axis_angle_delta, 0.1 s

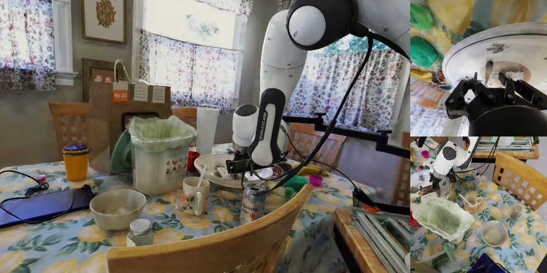R 396 -506 39, -5 -52 -85, 93 28 -23, 66. Camera 414 460 408, 15 -96 -22, -98 -18 8

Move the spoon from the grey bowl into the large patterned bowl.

position: -0.3 0.2 5.5; rotation: 0.71 0.69 -0.15 0.4; gripper: 8.8
